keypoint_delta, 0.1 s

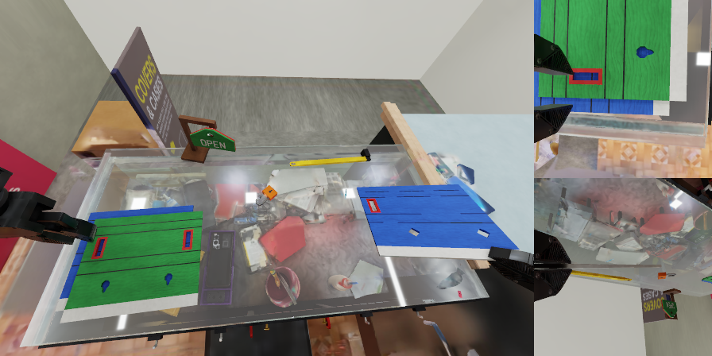R 453 347 51, -62 40 67, -22 -91 34, 5. L -363 435 96, 0 100 1, -99 0 -11, 34. Camera 656, 6 86 50, 100 -7 0

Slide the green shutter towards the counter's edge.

R500500500499496502502505499 L501510489496499498505500499
